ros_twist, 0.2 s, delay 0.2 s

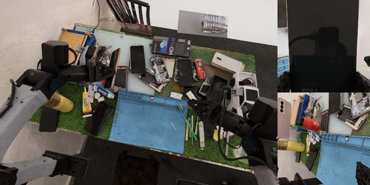R 329 -181 232, 42 78 -47, 18 -57 -80, 94. L 391 157 219, 39 -77 -51, -12 -59 80, 74. Camera 183 -2 746, 28 5 -96, 19 -98 0

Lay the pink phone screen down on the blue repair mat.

right_twist: {linear: {x: 0.028, y: 0.075, z: -0.025}, angular: {x: 0.42, y: -0.07, z: 0.09}}
right_gripper: {position: 0.094}
left_twist: {linear: {x: -0.039, y: -0.123, z: -0.032}, angular: {x: -0.45, y: -0.09, z: -0.11}}
left_gripper: {position: 0.058}
